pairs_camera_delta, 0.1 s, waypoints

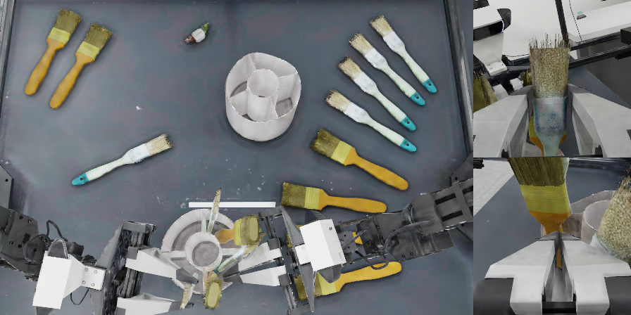R -8 170 690, -96 29 5, -26 -93 27, 0. L -71 172 626, 97 17 -17, -19 98 -10, 25. Camera 822, 0 -28 -96

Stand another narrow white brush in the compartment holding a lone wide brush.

R: position x=+11 y=+4 z=+27 rotation rx=+0.7 ry=+4.0 rz=-1.1 | L: position x=-3 y=+0 z=+8 rotation rx=+0.0 ry=-0.5 rz=-0.3 grip=-25
